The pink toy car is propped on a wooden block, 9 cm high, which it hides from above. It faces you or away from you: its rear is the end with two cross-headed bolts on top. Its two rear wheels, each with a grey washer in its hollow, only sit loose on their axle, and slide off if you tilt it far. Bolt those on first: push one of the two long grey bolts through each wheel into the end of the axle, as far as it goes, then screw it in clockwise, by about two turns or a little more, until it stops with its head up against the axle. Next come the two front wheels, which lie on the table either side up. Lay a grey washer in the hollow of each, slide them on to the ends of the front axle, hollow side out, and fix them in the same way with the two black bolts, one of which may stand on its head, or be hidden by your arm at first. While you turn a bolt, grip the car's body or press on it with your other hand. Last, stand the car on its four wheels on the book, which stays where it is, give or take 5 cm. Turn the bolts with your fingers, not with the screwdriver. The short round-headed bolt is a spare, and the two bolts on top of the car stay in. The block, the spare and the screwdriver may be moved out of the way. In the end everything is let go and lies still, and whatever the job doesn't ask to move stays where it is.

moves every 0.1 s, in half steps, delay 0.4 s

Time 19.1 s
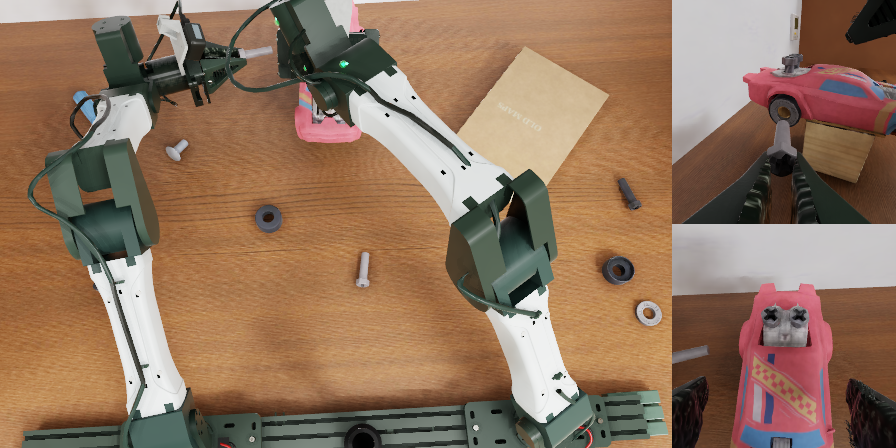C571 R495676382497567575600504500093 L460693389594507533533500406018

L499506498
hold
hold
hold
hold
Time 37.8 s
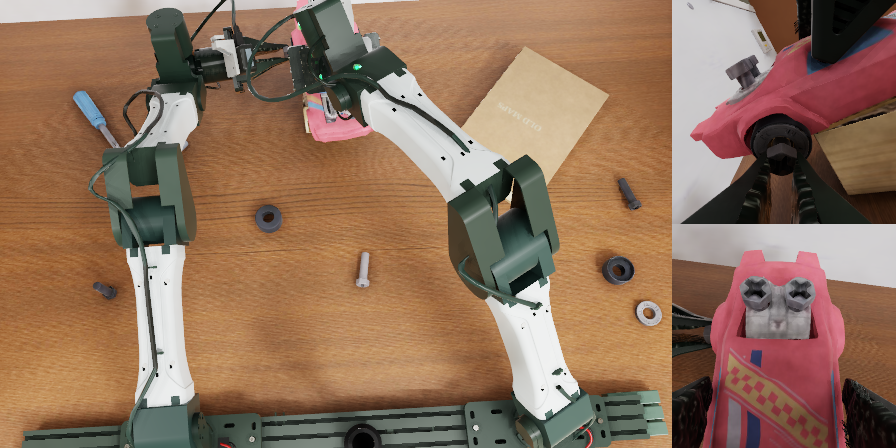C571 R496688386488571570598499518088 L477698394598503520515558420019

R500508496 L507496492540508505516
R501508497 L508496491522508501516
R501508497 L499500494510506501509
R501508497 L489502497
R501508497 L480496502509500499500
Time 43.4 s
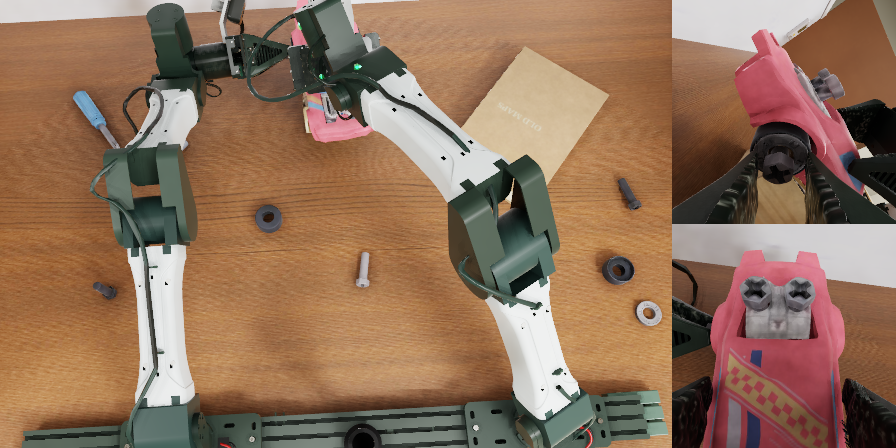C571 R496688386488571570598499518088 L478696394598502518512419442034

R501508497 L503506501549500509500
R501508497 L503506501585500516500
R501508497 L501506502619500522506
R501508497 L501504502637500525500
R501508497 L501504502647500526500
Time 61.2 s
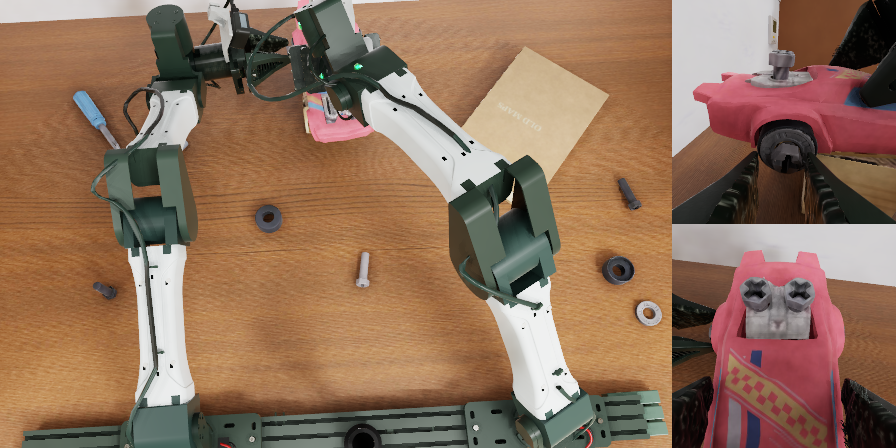C571 R497688386488571570599500517087 L478697395598502518519486403033

R499508498 L492508498373498476500
R499508498 L495506496420498486500
R499508498 L501498497461500492500
R499508498 L505494497482502497500
R499508498 L507494496487502498500
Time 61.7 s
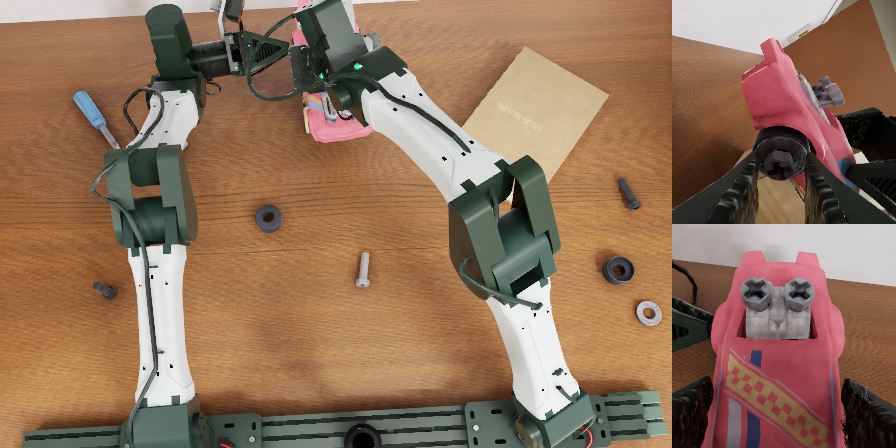C571 R497688386488571570599499517087 L478696395598501519509410457033

R499508498 L503494498492502498500
R499508498 L503490498
R499508498 L502490499
R499508498 L502492499
R499508498 L502492499
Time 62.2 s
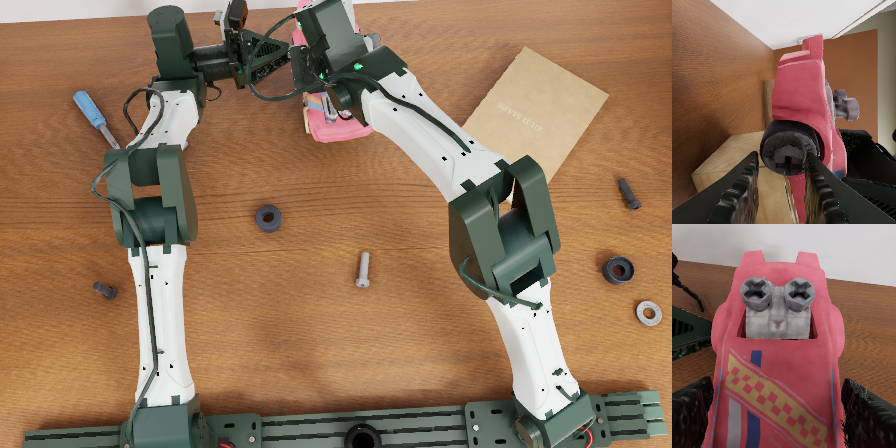C571 R497688386488571570599499517087 L478698395598502519506402481033

R499508498 L502492499
R499508498 L502494499
R499508498 L501494497
R499508498 L501494497
R499508498 L501494497
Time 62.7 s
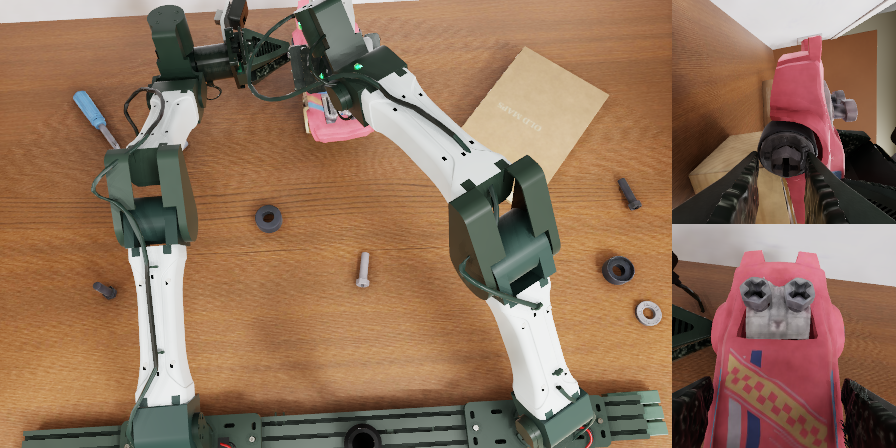C571 R497688386488571570599499517087 L478697395598502519505402482033

R499508498 L501496497
R499508498 L501496497
R499508498
R499508498
R499508498
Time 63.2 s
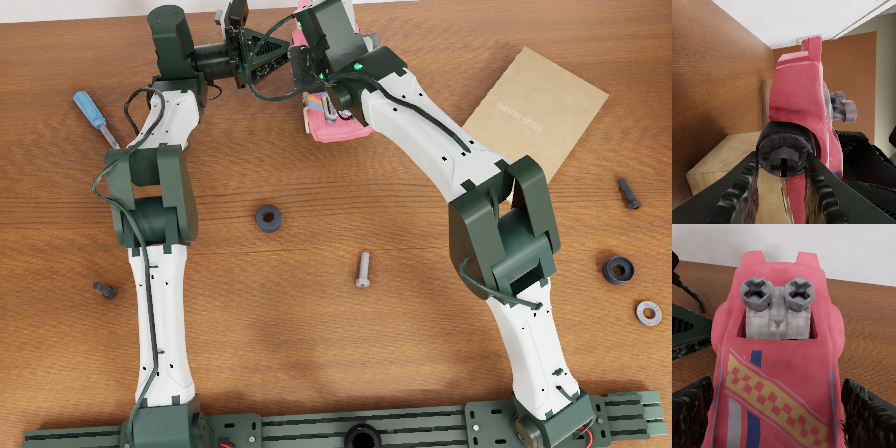C571 R497688386488571570599499517087 L478697395598502518505402483033

R499508498 L502496499
R499508498 L504494500
R499508498 L504494500503500501481
R499508498 L503494501502500499482
R499508498 L500496500502500499491
R499508498
R499508498 L500502500536500507500
R499508498 L500502500578500515500
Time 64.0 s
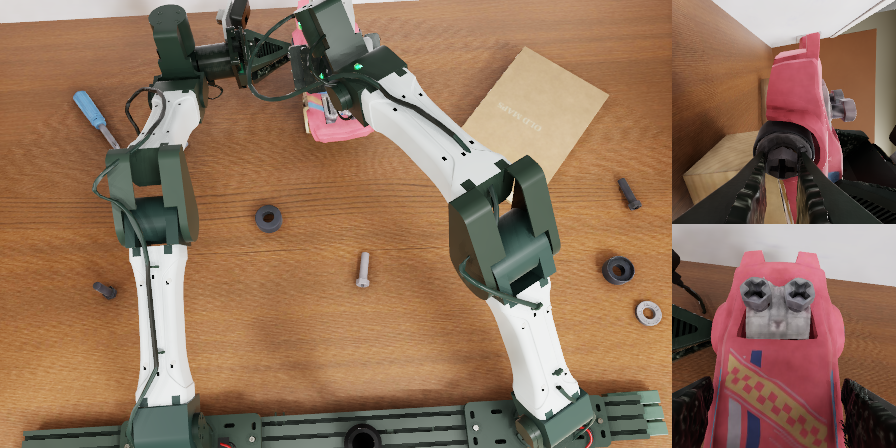C571 R497688386488571570599499517087 L479697394598501518505402481022

R499508498 L500500500613500520500
R499510498 L498498501631502523500
R499510498 L498500501637502525500
R499508498 L498500501644500525500
R499508498 L498498501648500525500
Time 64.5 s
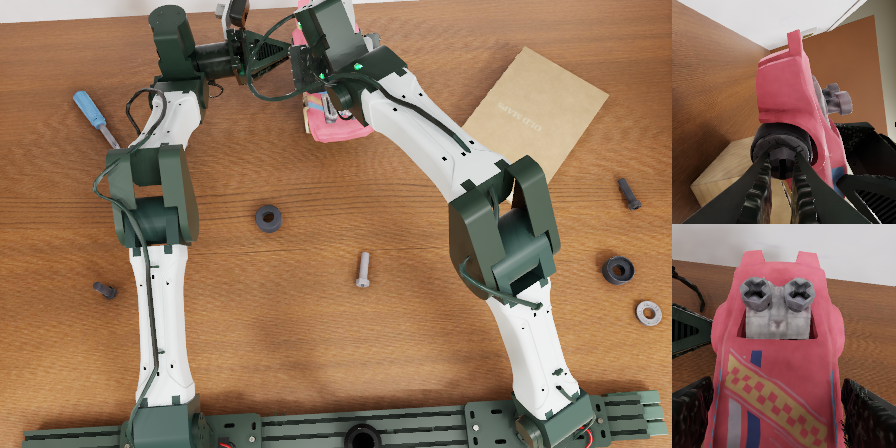C571 R497688386488571570599500517086 L479696394598501517509411456018

R499510498 L498500501644500525500
R499510498 L498500501644500525500
R499508498 L498500501647500526500
R499510498 L498500501645500527500
R499508498 L498500501647500526500
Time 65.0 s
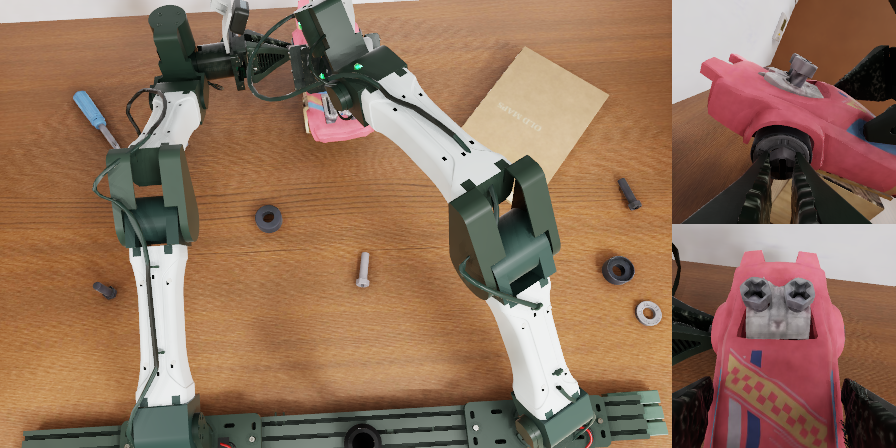C571 R497688386488571570599500517086 L479696394599501517517475405018

R499508498 L497498502647500526507
R499508498 L497498502645500527500
R499508498 L497500502606500520500
R499508498 L497498502567500512500
R499510498 L497496502534500506516
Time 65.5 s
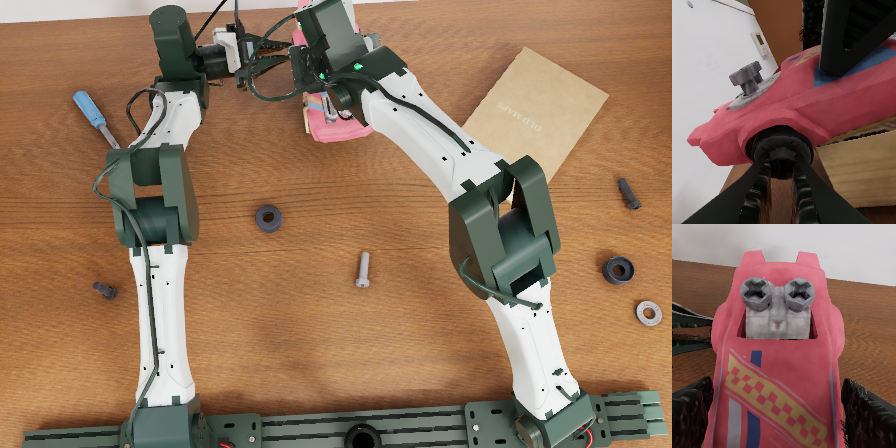C571 R497688386488571570599500517086 L479697394599502517514552416018

R499508498 L497498502515500503516
R499510498 L489496504508498502509
R499510498 L481496507504496500500
R499508498 L474494508505494501500
R499510498 L470496508500494500500
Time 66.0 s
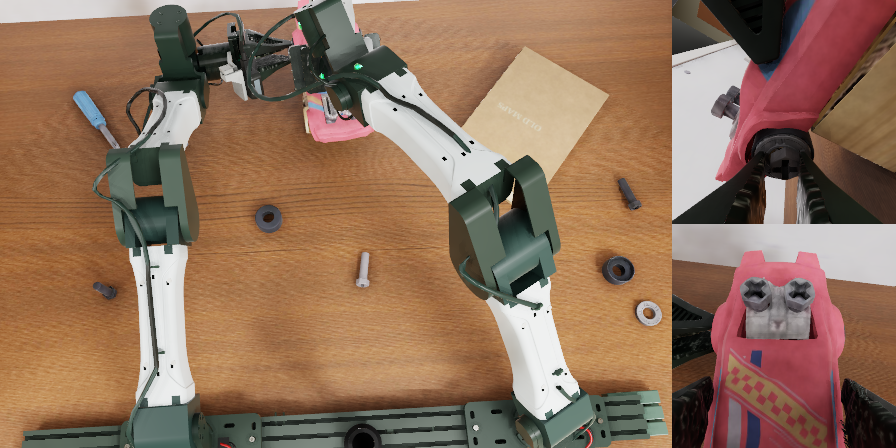C571 R497688386488571570599500517086 L479697394598502517506588453029

R499510498 L476500507
R499510498 L476494507461494492500
R499510498 L480496505422494485500
R499510498 L482496506389494479500
R499508498 L484496505370494476500
